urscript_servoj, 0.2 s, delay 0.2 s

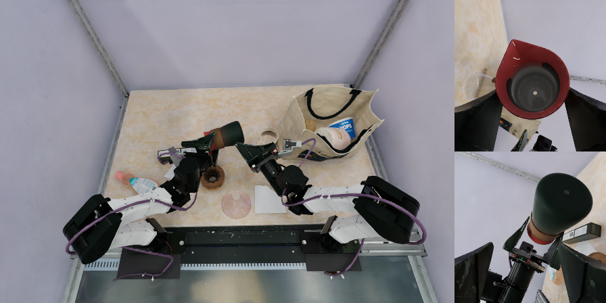R joints 55 77 21 67 23 69, 255 -6 240, 84 52 16, 28 -16 -95, 85. L joints -45 68 22 38 -34 -100, 309 97 198, 98 -17 -13, 14 8 99, 75. Camera -172 16 942, 51 4 -86, 0 -100 -4
servoj([0.9628, 1.3408, 0.3706, 1.1615, 0.3968, 1.2013]) # right
rq_move(5) # right
servoj([-0.7826, 1.1802, 0.3763, 0.6633, -0.5995, -1.7523]) # left
rq_move(36) # left

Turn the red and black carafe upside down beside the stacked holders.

servoj([0.9523, 1.4124, 0.3911, 1.2012, 0.3390, 1.2343]) # right
rq_move(2) # right
servoj([-0.7705, 1.1707, 0.3925, 0.7553, -0.6054, -1.7951]) # left
rq_move(155) # left
